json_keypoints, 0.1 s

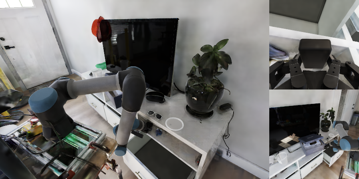R 468 -297 -170, 64 -5 -76, 8 100 1, 53. Camera -222 -631 678, 73 44 -52, 47 -88 -8
{"arm": {"points": [390.9, -291.0, -78.3, 465.1, -333.1, -170.4, 471.0, -260.0, -169.8]}}

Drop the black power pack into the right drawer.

{"arm": {"points": [384.7, -274.0, -53.2, 446.1, -304.8, -153.0, 454.1, -272.6, -152.5]}}
